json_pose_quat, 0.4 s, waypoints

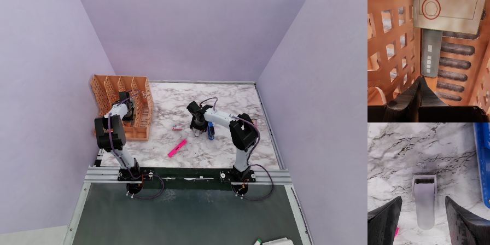R 291 -74 33, 27 -5 -96, -26 -97 -2, 55. L 350 408 43, 34 26 -90, 3 -96 -26, 0. Camera -180 34 939, 50 -1 -86, 1 -100 2
{"right": {"position": [0.291, -0.074, 0.033], "rotation": [0.008, 0.981, -0.132, 0.139], "gripper": 0.055}, "left": {"position": [0.350, 0.408, 0.043], "rotation": [0.133, -0.976, 0.009, -0.173], "gripper": 0.000}}

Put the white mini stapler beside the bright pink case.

{"right": {"position": [0.290, -0.075, 0.019], "rotation": [0.018, 0.983, -0.131, 0.127], "gripper": 0.054}, "left": {"position": [0.343, 0.408, 0.032], "rotation": [0.136, -0.977, 0.010, -0.162]}}
